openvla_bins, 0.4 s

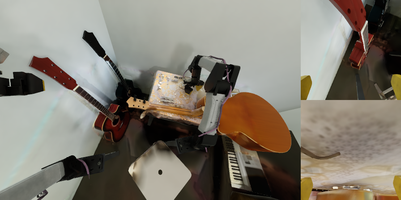R 352 -67 687, 17 80 58, 86 -40 31, 94. L -416 -38 271, -17 1 99, 98 -11 17, 94. Camera 567, 9 -46 -88

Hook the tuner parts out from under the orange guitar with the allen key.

107 112 122 138 111 112 174 128 128 128 128 128 128 255
